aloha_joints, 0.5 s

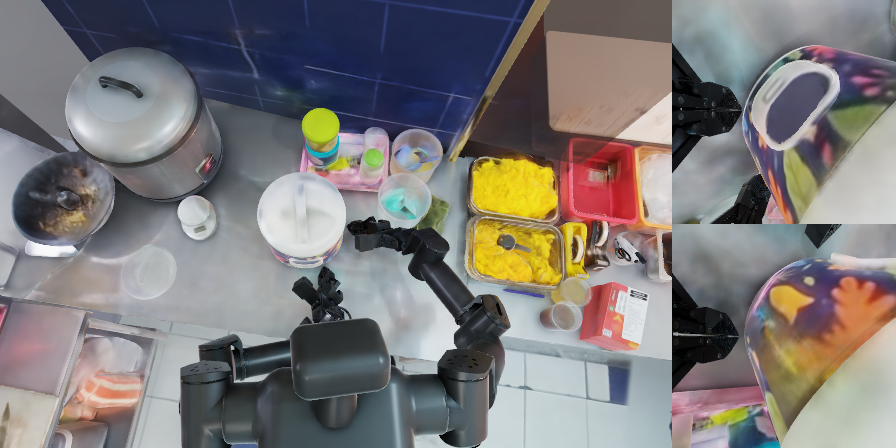R joints -29 -29 49 -68 20 -6 33, 517 -78 53, 42 57 -71, 86 0 51, 0. L joints -18 19 -86 -87 74 -46 63, 368 14 50, 74 2 -68, 44 -77 46, 0. Camera 67 3 1452, 31 -2 -95, -3 -100 1
[-0.322, 0.337, -1.494, -1.526, 1.289, -0.796, 1.100, 0.00, -0.515, -0.511, 0.847, -1.180, 0.348, -0.102, 0.567, 0.00]

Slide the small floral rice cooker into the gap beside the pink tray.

[-0.316, 0.242, -1.435, -1.444, 1.322, -0.845, 1.089, 0.00, -0.575, -0.468, 0.885, -1.112, 0.387, -0.143, 0.568, 0.00]
